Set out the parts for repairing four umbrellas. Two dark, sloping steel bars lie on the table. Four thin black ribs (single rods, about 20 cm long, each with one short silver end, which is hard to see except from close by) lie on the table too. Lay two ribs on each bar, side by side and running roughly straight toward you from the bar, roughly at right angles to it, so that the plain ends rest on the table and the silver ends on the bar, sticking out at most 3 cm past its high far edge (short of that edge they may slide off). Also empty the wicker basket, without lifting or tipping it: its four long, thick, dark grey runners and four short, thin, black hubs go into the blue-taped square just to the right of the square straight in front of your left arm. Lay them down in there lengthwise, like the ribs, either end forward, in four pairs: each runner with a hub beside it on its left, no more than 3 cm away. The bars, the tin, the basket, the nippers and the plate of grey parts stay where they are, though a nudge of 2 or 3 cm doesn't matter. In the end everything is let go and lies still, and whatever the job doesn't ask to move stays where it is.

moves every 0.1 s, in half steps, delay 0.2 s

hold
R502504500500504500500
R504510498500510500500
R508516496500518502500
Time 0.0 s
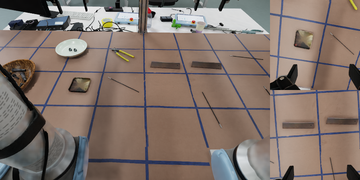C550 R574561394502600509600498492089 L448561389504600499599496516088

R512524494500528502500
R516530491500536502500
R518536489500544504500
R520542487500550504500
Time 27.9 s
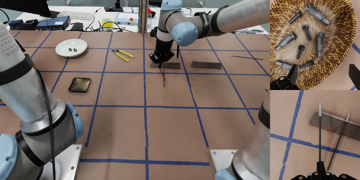C550 R546634400500599510600499508002 L354624390500600500576500565088

R546508502504528502499
R524504501502514500499
R512502500500506500499
R506500498
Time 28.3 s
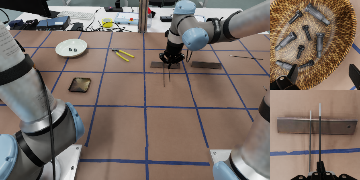C550 R553635401501599512600500493002 L354624390500600500576500565088

R504500498
hold
hold
hold
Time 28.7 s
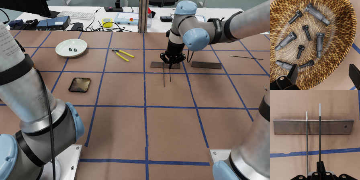C550 R554635401501599512600500491002 L354624390500600500576500565088

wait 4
R498512500
R500524498
R500536498
R500544496
R500548496
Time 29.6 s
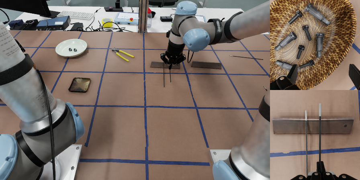C550 R554637401501599512600500492002 L354624390500600500576500565088

R498550496
R498540496
R498532498
R498524498
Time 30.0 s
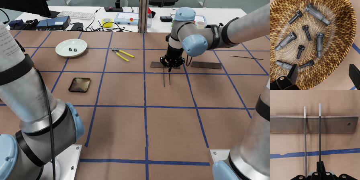C550 R554642400501599512600500492002 L354624390500600500576500565088

R498516498
R500512498
R500508500500500500514
R500506500500500500510
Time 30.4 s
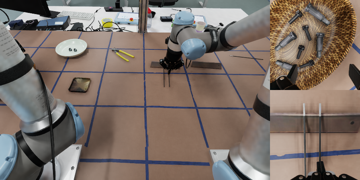C550 R554645400501599512600500492002 L354624390500600500576500565088

R500504500500500500510
R500504500500500500510
R500456500
R500408500
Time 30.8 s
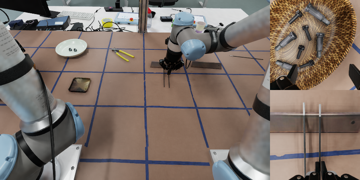C550 R554645400501599512600500492015 L354624390500600500576500565088

R518376507
R537356515
R565366521502500500525
R587382529502500500525
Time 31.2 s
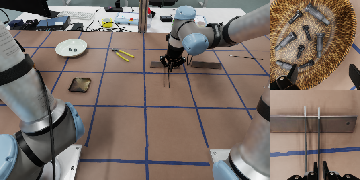C550 R555635400501599512600500492012 L354624390500600500576500565088

R573416523502500500525
R555444518500500500525
R532468511500500500516
R516482507
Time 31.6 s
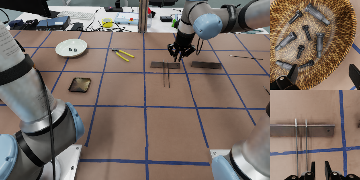C550 R563623403501599512600500492036 L354624390500600500576500565088

R508488504
R504492502
R502494502
R500496502
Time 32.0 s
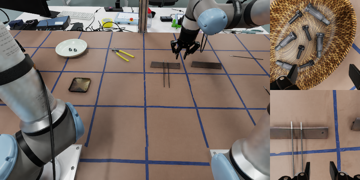C550 R565621404501599512600500492037 L354624390500600500576500565088

hold
hold
hold
hold
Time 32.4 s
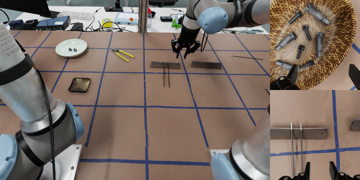C550 R566620404501599512600500492037 L354624390500600500576500565088

hold
R500502500
R506502506500498500500
R517502515500494498500
R531500529500488498500
R546500542498482496500
R562500554498476496500
R577500563496470494500
R591502572496464494500
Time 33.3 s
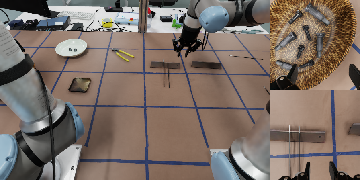C550 R570620409501599512600499499037 L354624390500600500576500565088

R605502580496460494500
R620504585496456494500
R632504589494452494500
R646506590494448494500
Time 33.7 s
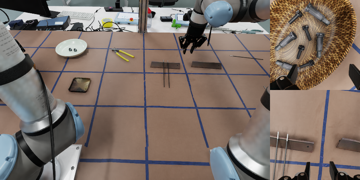C550 R580620417502599511599497513037 L354624390500600500576500565088

R658506590494446494500
R670508587494444494500
R681510583492442494500
R689512578492440494500
